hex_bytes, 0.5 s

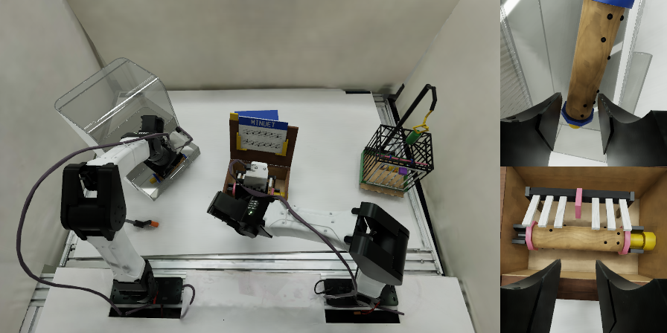R -1 765 334, 10 58 81, 99 2 -13, 38. L -312 836 467, 1 95 33, 80 19 -58, 41. Camera 882, -1 87 50, 100 1 0

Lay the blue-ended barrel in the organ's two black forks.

8228218EA7FC7F777E9168217E37C181083E7F4FFF
